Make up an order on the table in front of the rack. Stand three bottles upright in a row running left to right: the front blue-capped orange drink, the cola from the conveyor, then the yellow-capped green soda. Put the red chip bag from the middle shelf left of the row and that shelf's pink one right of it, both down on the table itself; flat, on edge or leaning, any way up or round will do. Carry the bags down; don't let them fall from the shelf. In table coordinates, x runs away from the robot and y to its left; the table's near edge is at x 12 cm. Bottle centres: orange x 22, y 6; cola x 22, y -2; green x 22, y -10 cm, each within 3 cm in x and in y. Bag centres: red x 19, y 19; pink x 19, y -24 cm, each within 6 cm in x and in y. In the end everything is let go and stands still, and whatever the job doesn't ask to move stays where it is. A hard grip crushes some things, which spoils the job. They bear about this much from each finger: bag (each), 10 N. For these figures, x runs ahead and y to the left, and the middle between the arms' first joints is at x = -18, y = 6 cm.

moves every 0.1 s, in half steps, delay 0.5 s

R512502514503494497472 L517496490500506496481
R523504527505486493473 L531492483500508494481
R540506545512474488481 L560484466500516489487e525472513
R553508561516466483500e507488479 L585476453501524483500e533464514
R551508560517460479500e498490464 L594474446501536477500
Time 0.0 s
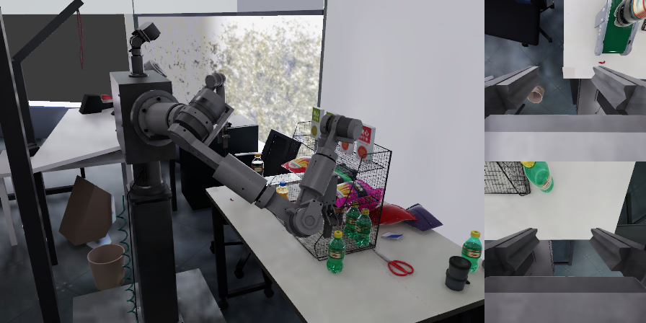C520 R563663525500600501537501407075e539627478 L474661743502600499539498408075e427629754

R549508555521452476500 L597472443501542472500
R538508544523452477500 L589476448502546468500
R530506536522454479500 L576480458501550466500
R524504530519458480500 L559484468500546470500
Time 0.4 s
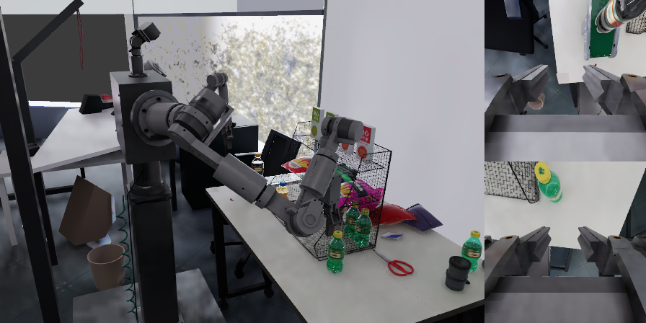C520 R571665534507599510553505416045e539627475 L486658735510599498525496403054e431626754

R521502528517464481500 L548486474501542472500
R514502519512474488500 L535490484500530480500
R508502512508484492500 L523496492499518487500
R504500506503492497500 L510500498500508494500
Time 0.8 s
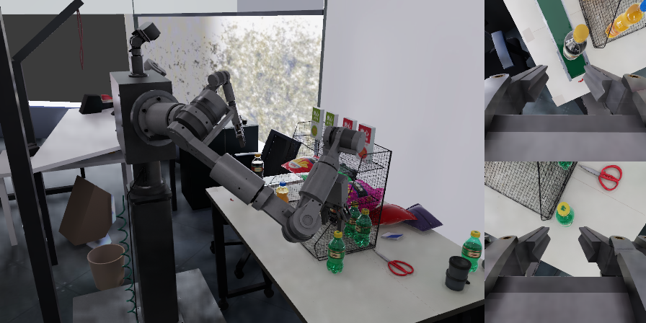C520 R580666544516594530582505442046e535626465 L506652722531595491485495401054e434624755

R501498503
R500498504 L500500506
R500498504 L500500506
L500500504
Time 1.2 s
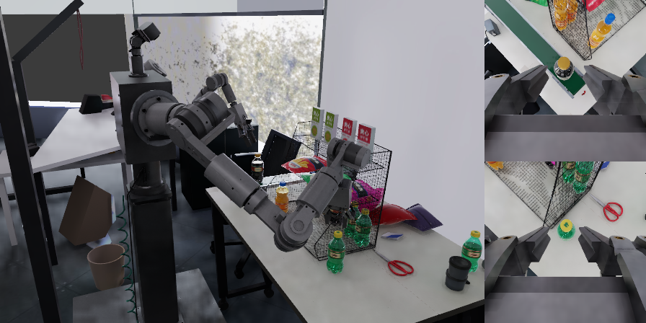C520 R583667548518589543592500461046e531627459 L515650717543588481461500408054e430625757

hold
hold
hold
R504516506 L506514500
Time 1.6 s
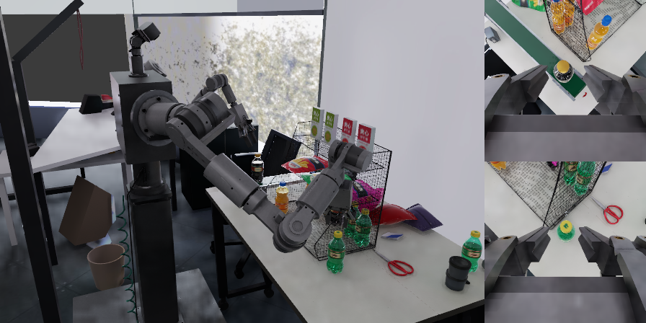C520 R583667548517589543592501462046e530627458 L515650717543588481460500408054e429625757

R509530510 L513526501
R511546515 L518542499
R513556521 L523552497
R509548519 L519544495
R506534518 L514532493
R505526515 L511524494
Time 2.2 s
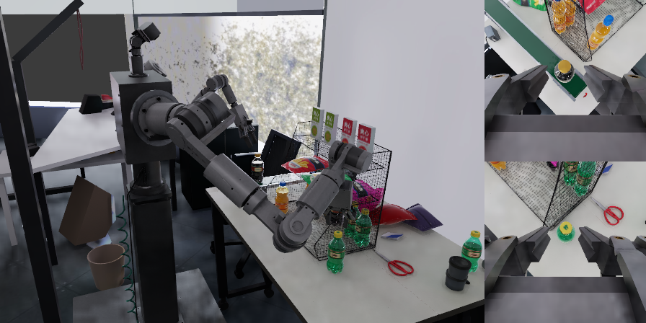C520 R584670549517588543592501462046e530628459 L516652718543588481461500408054e428626756

R504520510 L510520496
R502510505 L505510498
hold
hold
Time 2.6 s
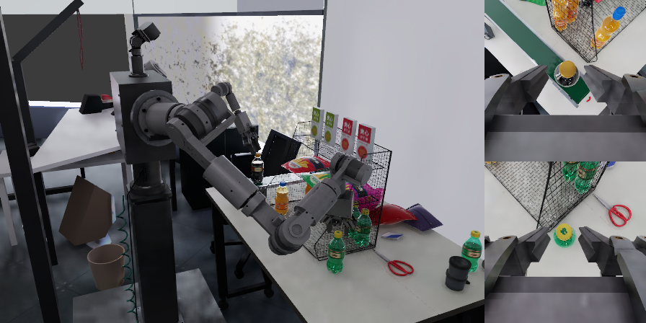C520 R586680553517589543592501462046e528631462 L520661717543588481461500408054e427629754

hold
R500500500500500500466 L501500498500500500460
R500500500501500498466 L500500496500500500460
R500500500501500498475 L499500497500500500468
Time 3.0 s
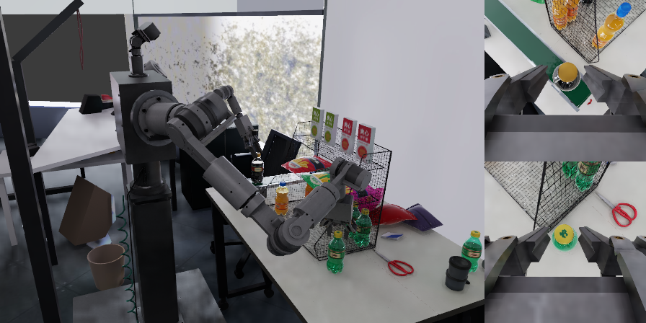C520 R587682554517589543592501462046e527633463 L521664716543588481461500408054e426630753

R500500500500500500486 L501500498500500500486
R498490499500500500486 L500488500500500500486
R498478499500500500486 L500474500500500500487
R496476498 L500470500
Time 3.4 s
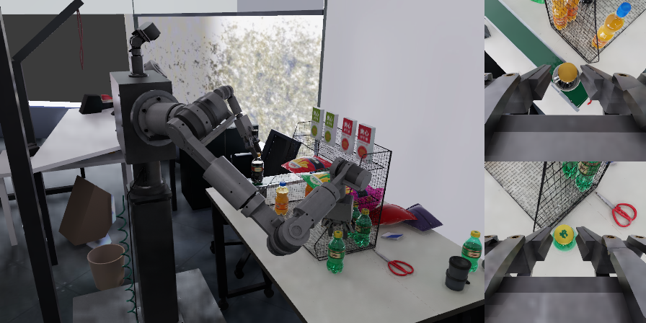C520 R587682555518588543592500462027e527633463 L521664716543588481461500408027e426630753

R498472499 L501468498
R498484499 L500480500
R500496500 L502494501
hold
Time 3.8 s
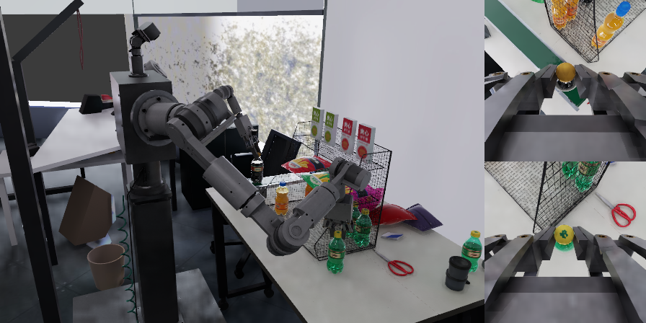C520 R586682554517589542592501462026e528632463 L521663715543589482460500408027e427630753

hold
hold
R483500495500494500490 L492500482500504500490
R464498487500486500490 L485500463500508500490
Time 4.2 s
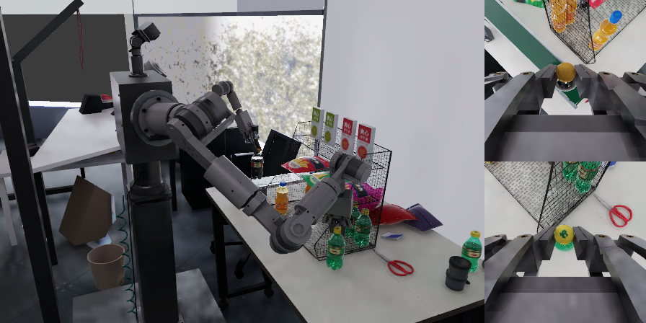C520 R586678554517589542592501462026e529631463 L521659715543589481460500408026e430628753

R434498477500474500490 L470500436500514500490
R408498466500462500490 L460500408500518500490
R394502489499460502490 L457502395500522500490
R388502514499462502490 L455504390500524500490
R406498559500470500490 L465506381500524500490
R426500589500478500490 L476510380500524500490
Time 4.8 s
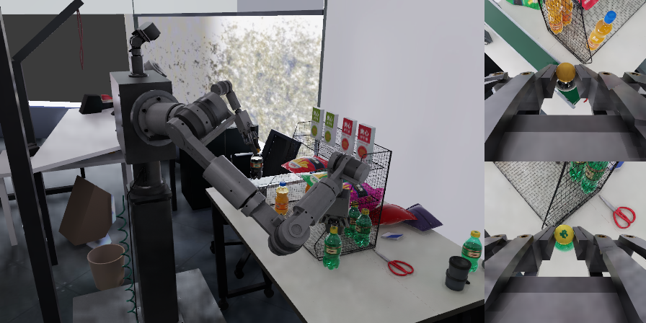C520 R578677552513588545596500473026e527631459 L518657708542588480455501411026e431629751

R438498606502482501490 L494516378500522500490
R442500608500484500490 L509520380500522500490e537516422
R445500607501484498490 L524526384500520500490e537512420
R444498609502484501490 L534530386498516499490
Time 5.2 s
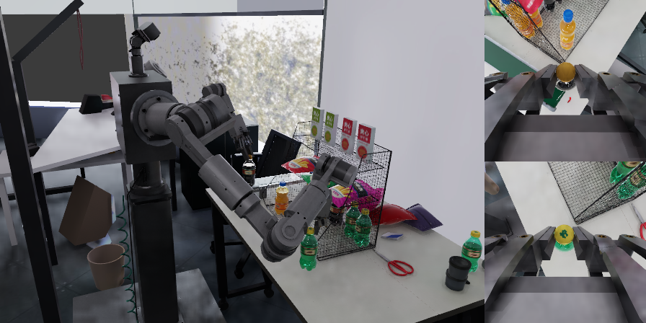C520 R556677554500589546600501499026e524631457 L508659684537589472440500420026e434632743

R446498603500486500490 L539528386498516499490
R450500594500486500490 L539530391500518500490
R465512568500490500490 L541532391500518500490
R480524542 L541532391500516500490
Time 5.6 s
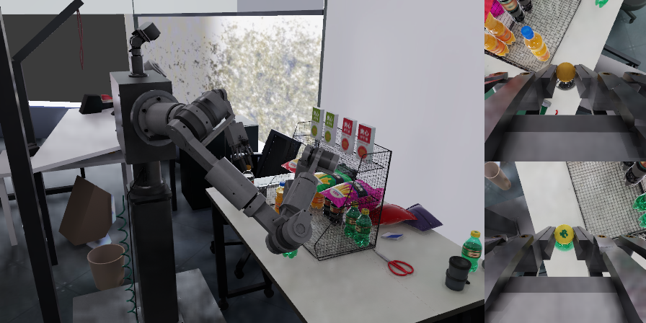C520 R544677577494589546599500512026e528637476 L509664659532589467428500430026e442634729

R490524520 L536532402500514500490
R496522505 L531530415500512500490
R498514499 L520532446e521480476
R501504498 L513532469e513486495
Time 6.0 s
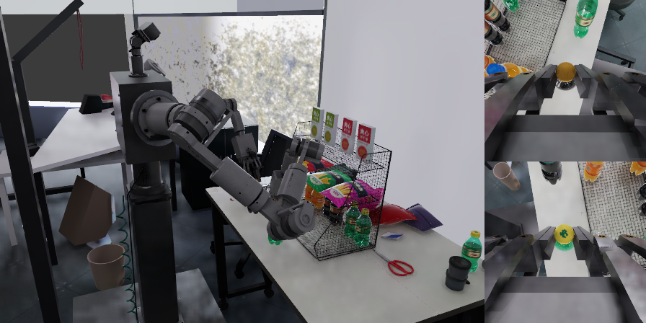C520 R533678596489588545598501522026e529640493 L518671635528589462420500440026e450633714

L505528487
L502526496
L500514500
Le506494507
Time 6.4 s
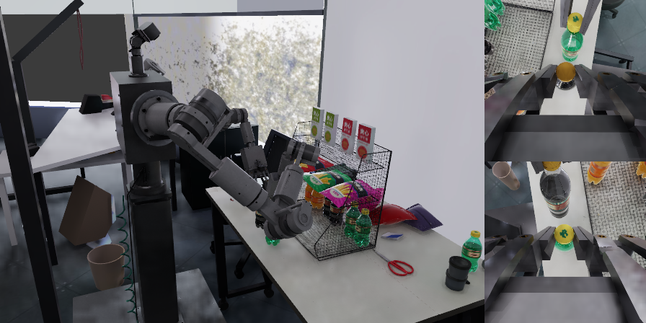C520 R533682599489589545598501521026e528641496 L524677617525588460415500447026e455630704

Le506492507
hold
hold
hold
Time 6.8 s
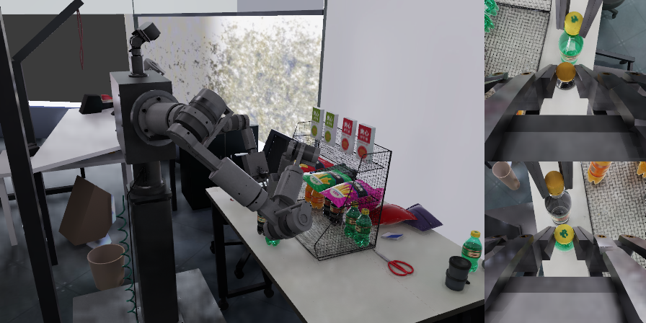C520 R533682599489589545598501521026e528641496 L525682616524588460415500447026e456629703

R499500502500500500522 L500500500500500500523
R500500500500500500522 L501500498500500500523
R500500500500500500519 L501500498500500500519
R500500500500500500505
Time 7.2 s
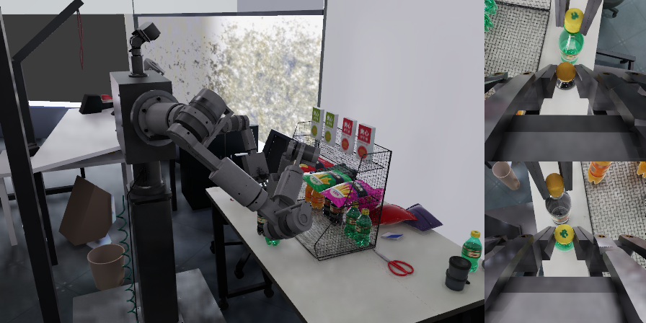C520 R533682599489589545598501522026e528641496 L525682616525588460415500447026e456629704

hold
hold
hold
hold
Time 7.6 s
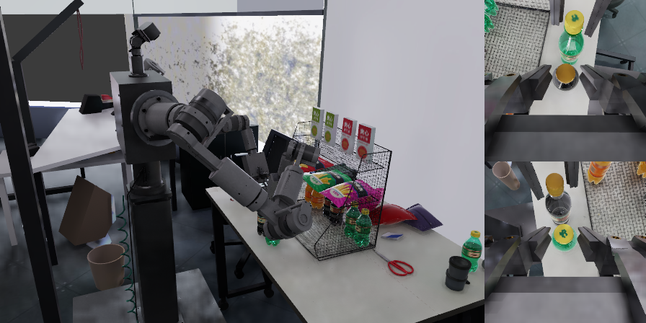C520 R533682599489589545598501522046e528641496 L525682615525588460415500447047e456628704

hold
R501480498 L497478503
R500458494 L496458505
R510448491514494493500 L502450520498484495500
R521446491526488485500 L506452537496470488500
R534464490540482476500 L513474553495456481500e461532536
R542478492555476467500 L519496564495442476500e443548528
R546486489558478464500 L519502569496442474500
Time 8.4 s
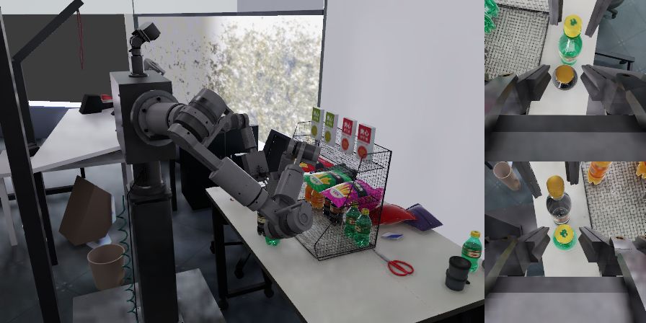C520 R533678598489588545598501521046e528641493 L525678616525588460415500447048e456629705

R542492483557480463500 L519502569493440475500
R554486484548496453500 L515502567493440475500
R559490479538510446500 L515502569495440476500
R555492482518526440500 L515502567493440475500
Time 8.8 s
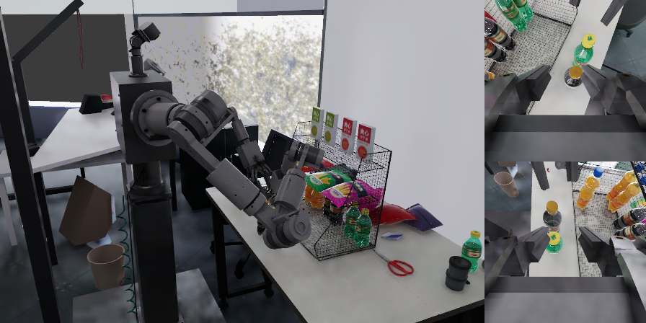C520 R540669598496572570591473533046e521641476 L529671627548582469439507421048e450634708

R548496483506542444500 L517500568496440474500e476514464
R546496484497550445500 L513500562497444477500e498502464
R535494489492554451500 L513500553495450481500
R534496486488558452500 L509498541495462485500
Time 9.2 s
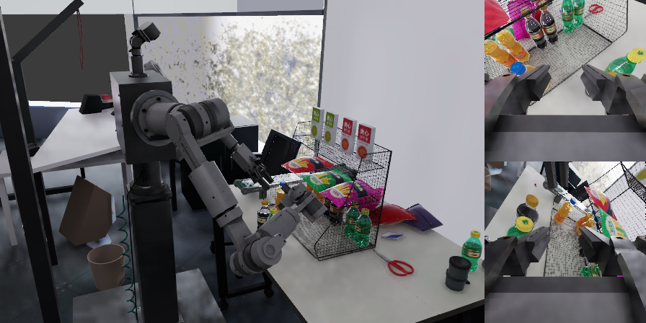C520 R551665595512540591568430522046e498644456 L533671641572569493483508402048e437643705

R533498488489558454500 L506500528498476490500
R527494492491552459500 L504500512500488496500e523488503
R523496492492544466500 Le529484514
R514496497497532477500
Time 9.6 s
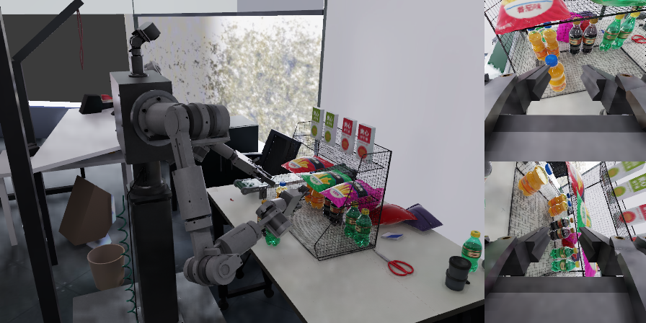C520 R562664591557527577538408504046e466650466 L536671655579557524527503404048e433646698

R510496498498522484500
R504500500499510493500
Le508496508
Le510496508
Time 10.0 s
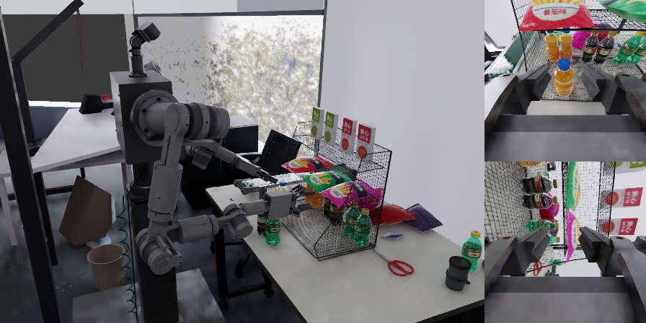C520 R569664588588508547508400503046e435650496 L536671658578554532538500407048e434645694

hold
hold
hold
L512506507
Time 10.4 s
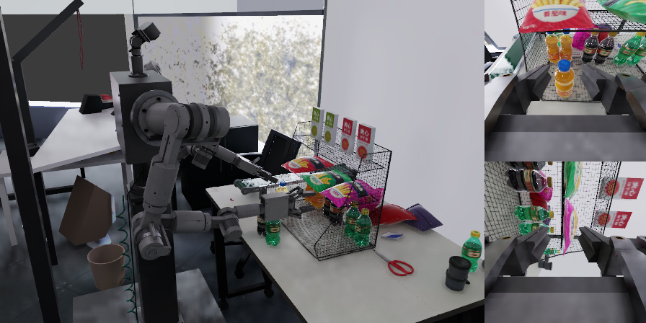C520 R570664588592503538502400504046e429647508 L537671658578554532538500407048e436645695

L524514514
L535522519
L544528525e528482527
L539526521e529480525
L531518515
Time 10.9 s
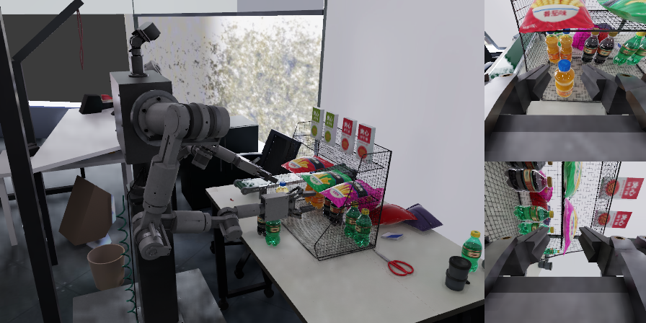C520 R570664588592503538502400504046e429647508 L537672658578553532537500407048e437644696

L524512510
L518512508
L509506504
Le508494506
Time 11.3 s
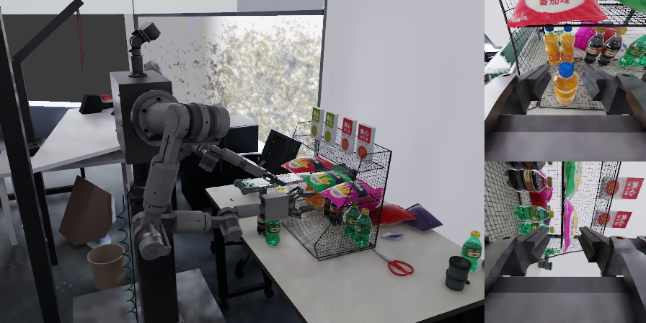C520 R570664588592503538502400504046e429647508 L546677664578553532538500408048e440642699

Le508494506
hold
hold
hold
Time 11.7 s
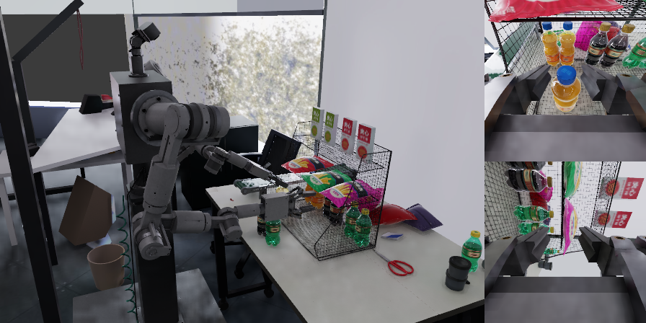C520 R570664588592503538502400504046e429647508 L549680664578553532538500407048e442640701

L500500500500500500465
L501500498500500500465
L501500498500500500475
L501500498500500500485
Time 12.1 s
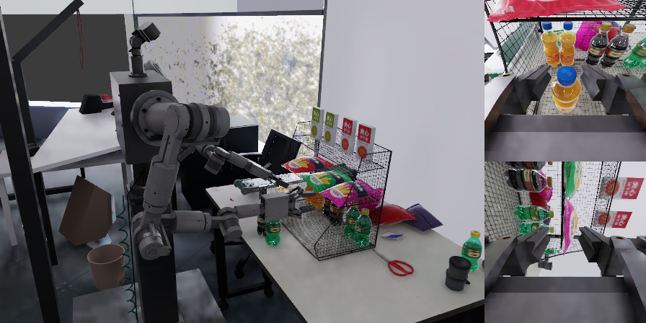C520 R570664588592503538502400504046e429647508 L549680664578554532538500407048e443640701

L500490500500500500485
L498478499500500500485
L497474497
L496474498e518486508
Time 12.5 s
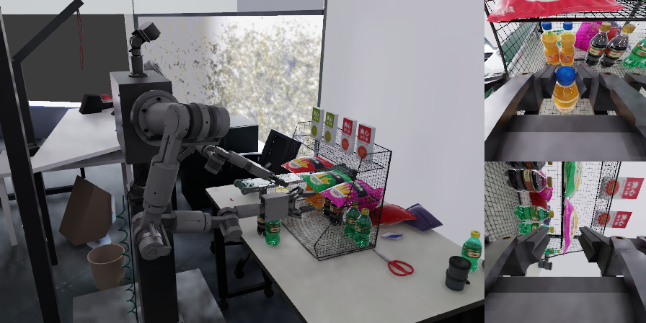C520 R570664588592503538502400504046e429647508 L549679664578554532538500407028e443639701

L498484499e516486509
L502494501
hold
hold
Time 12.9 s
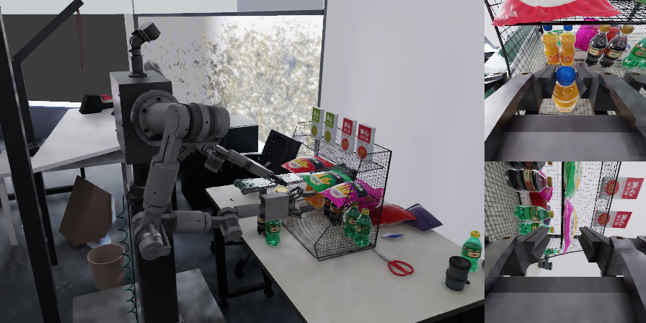C520 R570664588592503538502400504046e429647508 L549677664578554532538500407028e444639701

hold
L485500489
L472498480501502498490
L448498463500506500490
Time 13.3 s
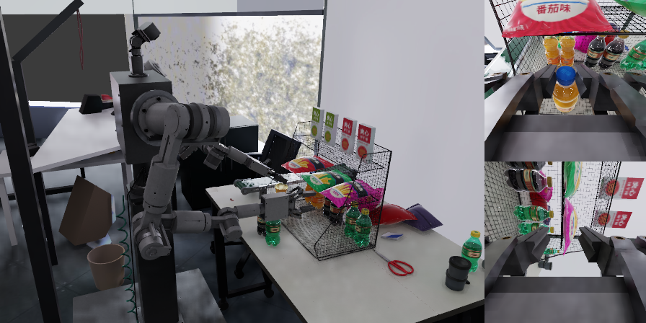C520 R570664588592503538502400504046e429647508 L548675664578554532538500407028e446638702

L428498449500508500490
L422504433500512500490
L422506418500514500490e484510476
L431508415500516500490e492504473
L442508420500518500490
L460516444500510500490
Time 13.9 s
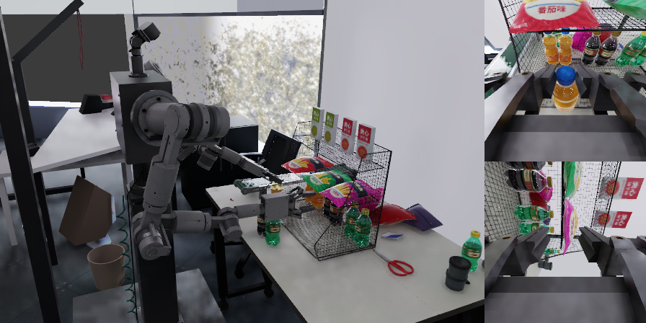C520 R570664588592503538502400504046e429647508 L539674657579553529535500406028e443640700

L477524467500504500490
L490524483
L496522494e507496503
L498512499e511494505
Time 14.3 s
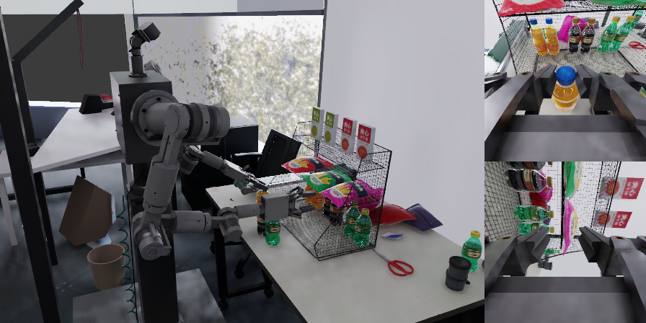C520 R570664588592503538502400504046e429647508 L524675640582553520523500403028e439642695

hold
hold
hold
L500500500500500500521
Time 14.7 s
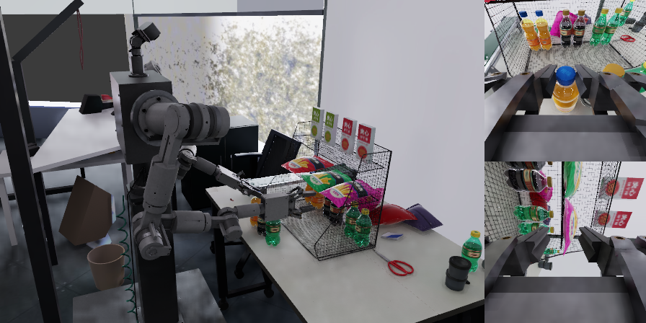C520 R570664588592503538502400504046e429647508 L520681635582554518521500402028e437644693

L500500500500500500521
L500500500500500500518
L500500500500500500505
hold
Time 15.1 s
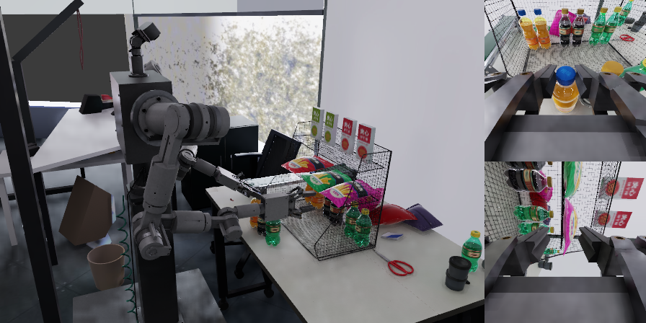C520 R570664588592503538502400504046e429647508 L520681635583553518521500402028e438643693

hold
hold
hold
hold
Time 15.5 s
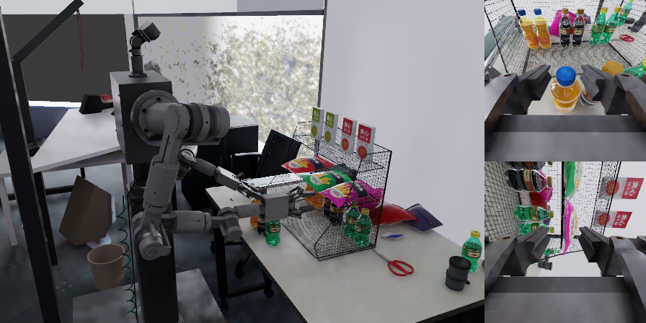C520 R570664588592503538502400504046e429647508 L520681635583553518521500402047e438643693

L496480498
L492460499
L495448511513504499500
L502440522527508498500
L518456544550512495500
L533474561566518493500e552462526
L538480564571518495500e553458529
L542480561574518498500
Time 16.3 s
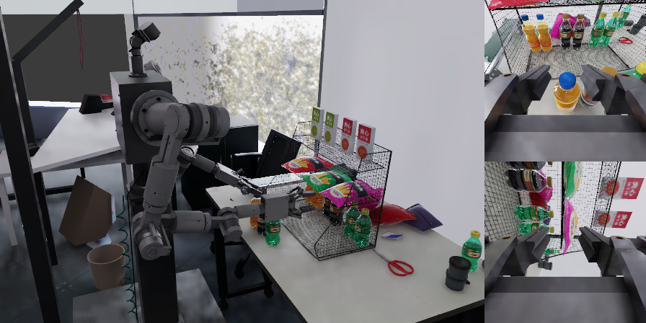C520 R570664588592503538502400504046e429647508 L519673636583552519520504402047e441641693

L540486554573514502500
L540490549574512505500
L542490546573512507500
L540492538573512507500
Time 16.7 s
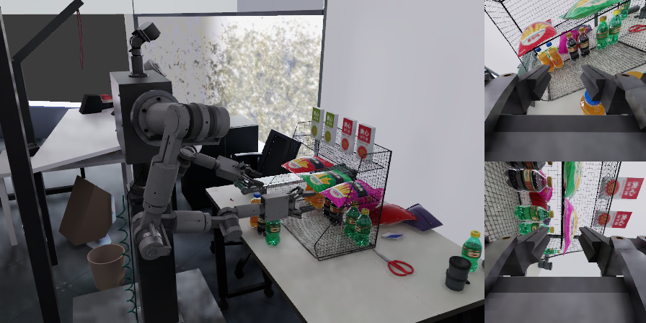C520 R570664588592503538502400504046e429647508 L525666647588538529509547412047e449635695

L537494535564508507500
L533494531556506506500
L524496521540506504500
L514498512524504504500
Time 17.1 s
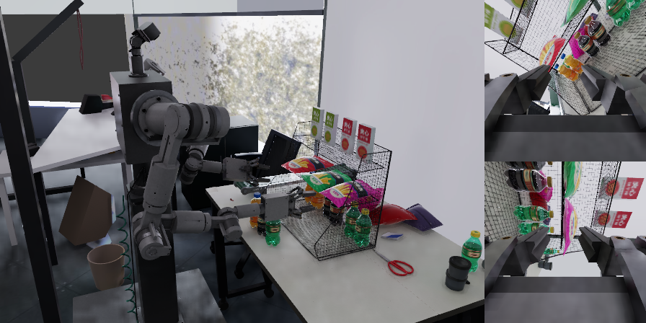C520 R570664588592503538502400504046e429647508 L533664657591522536498587451047e457628698

L506498507512500503500
hold
hold
hold
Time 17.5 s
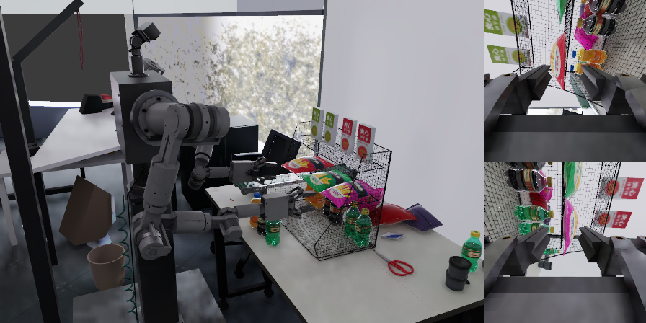C520 R570664588592503538502400504046e429647508 L540663664592510538493599491047e461623698

hold
R508498516500500500483 L518500508500500500482
R517496533500500500483 L539496516500500500482
R527494550502500501487 L546496519501500498488
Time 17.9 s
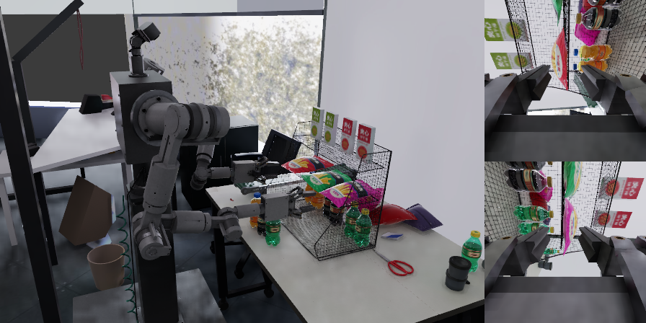C520 R570664588592503538502400504046e430647509 L541663665592509538491600496047e462621699

R533492561 L544500518
R536494550 L534500516
R534496527 L522500509
R526496515 L518502508
R518498510 L517502507
